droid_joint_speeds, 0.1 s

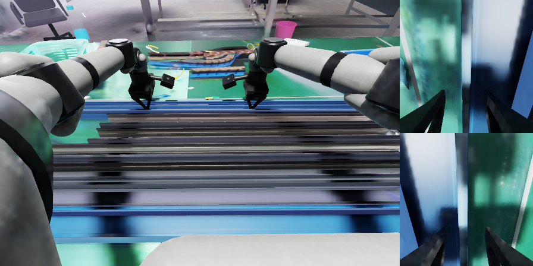R joints -63 15 -55 -60 -20 32 -76, 640 -118 32, 7 -1 -100, 100 -3 7, 41. L joints -62 25 -48 -49 -21 8 -76, 648 256 34, 6 -1 -100, -100 2 -7, 41. Torso joints 480. Base. Camera 65 61 463, 70 1 -71, -1 -100 -2

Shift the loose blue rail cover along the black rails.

[0.00, 0.00, -0.01, 0.00, 0.00, 0.00, 0.01, 0.54, 0.00, 0.00, -0.02, 0.00, 0.01, 0.00, 0.01, 0.53, 0.000, 0.000, 0.000, 0.00]
